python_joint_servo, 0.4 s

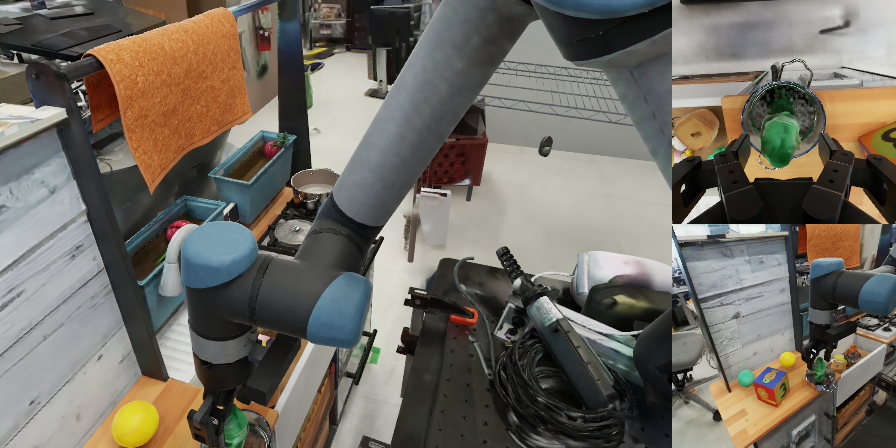R joints -174 -50 114 -159 -90 186, 551 194 86, 9 0 -100, 0 100 0, 62. Camera 276 515 664, 30 -78 -56, -93 -36 0
arm.servo_j([-3.031, -0.868, 1.981, -2.771, -1.578, 3.251])
arm.gripper.move(0.062)

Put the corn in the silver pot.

arm.servo_j([-3.018, -1.030, 1.981, -2.622, -1.615, 3.346])
arm.gripper.move(0.042)
